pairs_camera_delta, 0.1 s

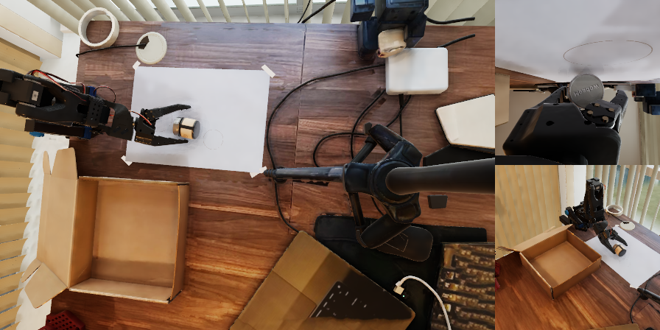R -129 -66 619, 92 22 32, 22 -97 1, 59. Camera 609, -15 -6 -99

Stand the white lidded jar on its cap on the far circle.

position x=-1 y=+2 z=+0 rotation rx=+1.8 ry=-7.4 rz=+0.4 grip=+3
